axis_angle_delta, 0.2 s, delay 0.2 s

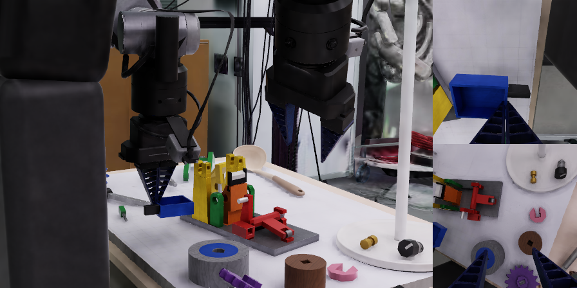R 250 -227 203, 33 42 -84, 39 -87 -28, 56. L 131 29 74, -1 6 -100, -100 -1 1, 3. Camera -261 -909 385, 47 86 -21, 88 -48 0

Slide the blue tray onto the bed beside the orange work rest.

right position: 0.0 0.0 0.0; gripper: 5.6
left position: 1.2 -2.0 -0.1; rotation: 0.05 -0.09 0.99 4.8; gripper: 0.0
